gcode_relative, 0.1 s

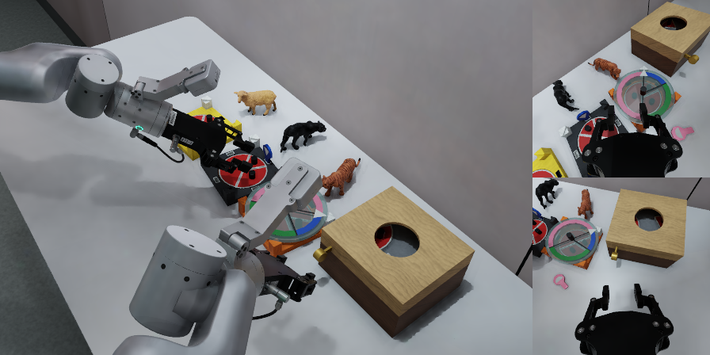R 469 -205 134, 68 21 -71, 29 -96 0, 38. L 551 35 116, 69 -52 -49, -63 -77 -8, 37. Camera 203 -529 717, 41 58 -70, 82 -57 0

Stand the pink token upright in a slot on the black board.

T1 G91 G1 X0.0 Y0.0 Z0.0 A0.0 B0.0 C0.0 S39.4
T2 G91 G1 X-8.8 Y-7.3 Z0.3 A1.2 B1.6 C-3.8 S38.1
